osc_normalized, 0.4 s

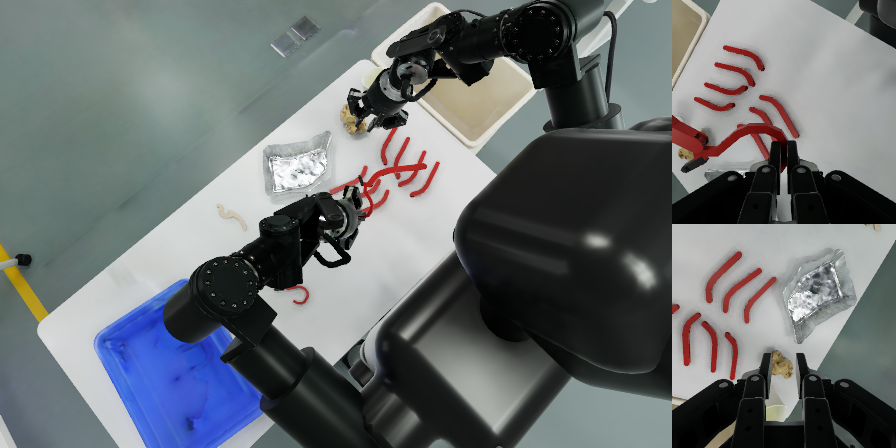R 407 -188 283, 22 18 -96, 83 49 28, 25. L 265 -39 258, -3 -48 -88, -58 72 -37, 8. Camera 112 169 1121, 19 -18 -96, -67 -74 0

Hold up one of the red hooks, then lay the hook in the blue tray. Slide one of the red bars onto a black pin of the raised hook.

[0.204, -0.132, -0.090, -0.041, -0.172, 0.415, 0.40, -0.039, 0.088, 0.071, -0.180, -0.049, -0.051, 1.00]
